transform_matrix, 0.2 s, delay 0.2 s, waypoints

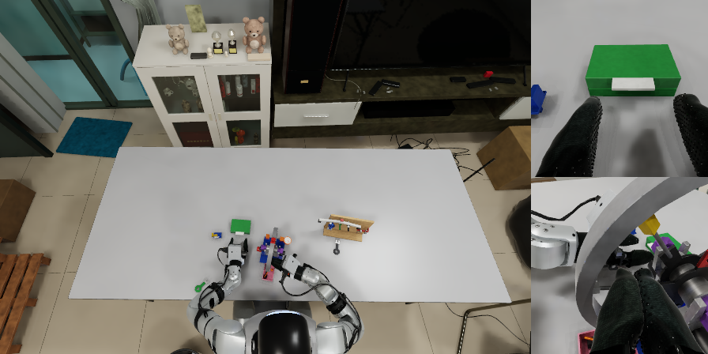R 251 14 135, 43 87 -24, 89 -45 0, 0. L 361 148 35, 96 -7 -26, -7 -100 0, 48. Camera 28 42 1169, 49 -1 -87, -1 -100 0
right matrix: 0.107 0.895 0.434 0.251 0.218 -0.447 0.868 0.014 0.970 0.002 -0.243 0.135; gripper: 0.000
left matrix: 0.261 -0.071 0.963 0.361 -0.017 -0.997 -0.069 0.148 0.965 0.001 -0.262 0.035; gripper: 0.048

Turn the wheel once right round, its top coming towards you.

right matrix: 0.128 0.895 0.428 0.247 0.248 -0.447 0.860 0.015 0.960 -0.004 -0.278 0.120
left matrix: 0.264 -0.067 0.962 0.361 -0.020 -0.998 -0.064 0.149 0.964 -0.003 -0.265 0.035
